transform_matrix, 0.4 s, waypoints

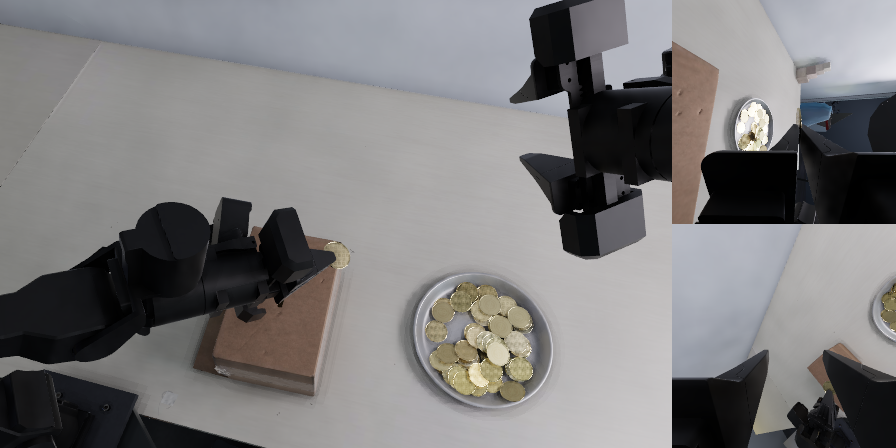R 325 -158 393, 56 43 -71, -57 -42 -71, 49. L 238 4 224, 57 -74 -35, 6 -39 92, 1. Camera 14 -64 715, 48 12 -87, 24 -97 0
right matrix: 0.600 -0.570 0.561 0.325 -0.800 -0.419 0.429 -0.158 -0.010 -0.707 -0.707 0.393; gripper: 0.049
left matrix: 0.820 0.059 0.569 0.238 0.543 -0.391 -0.743 0.004 0.179 0.918 -0.353 0.224; gripper: 0.001

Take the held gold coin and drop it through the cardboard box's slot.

right matrix: 0.596 -0.572 0.563 0.325 -0.803 -0.415 0.428 -0.157 -0.011 -0.708 -0.707 0.392
left matrix: 0.822 0.065 0.566 0.239 0.539 -0.412 -0.735 0.003 0.186 0.909 -0.374 0.222; gripper: 0.000
